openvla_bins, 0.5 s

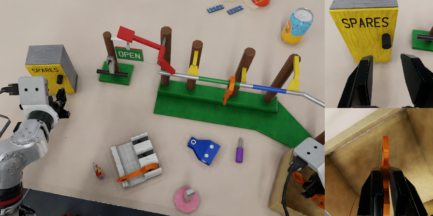R 314 167 610, -10 32 94, 81 -52 27, 9. L -246 -38 646, -4 -61 79, 100 -4 2, 32. Camera 662, 0 -46 -89

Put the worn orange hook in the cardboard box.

128 132 136 128 128 128 0 128 128 128 128 128 128 99
